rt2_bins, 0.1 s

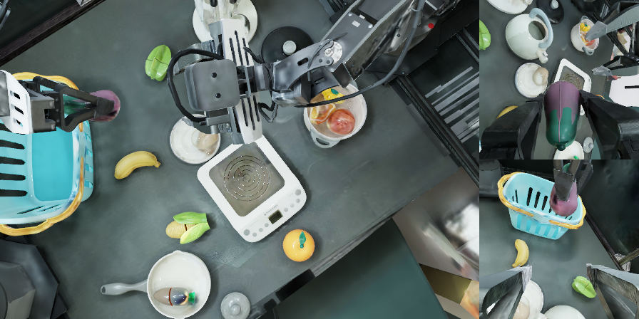R 49 -23 233, 51 68 -53, 86 -38 34, 58. L 100 77 250, -19 -73 -65, -71 -36 60, 37. Camera -125 3 703, 11 -8 -99, -58 -82 0

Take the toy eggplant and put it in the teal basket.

0 134 128 123 121 131 137 14 134 134 121 130 119 121 255
